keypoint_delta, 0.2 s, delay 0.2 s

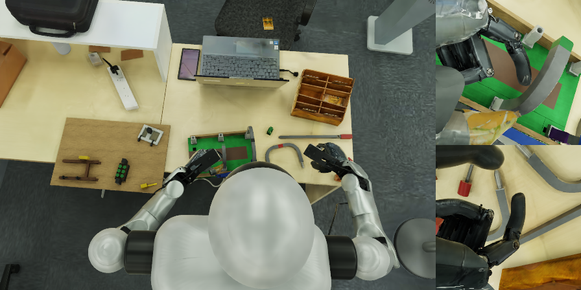R 361 1243 379, -55 83 7, 14 1 99, 28, tips 27 109 126, 18 143 135, 2 107 74, -19 110 78, -39 109 74. L 13 1196 351, 88 47 -9, 8 -34 -94, 31, tips 55 -111 115, 59 -148 129, 28 -105 67, 7 -114 72, -12 -119 68. Camera 1323, 0 94 33, 100 0 0

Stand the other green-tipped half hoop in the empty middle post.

R565523518545526518562525505 L489496500501498496499502506t500500500
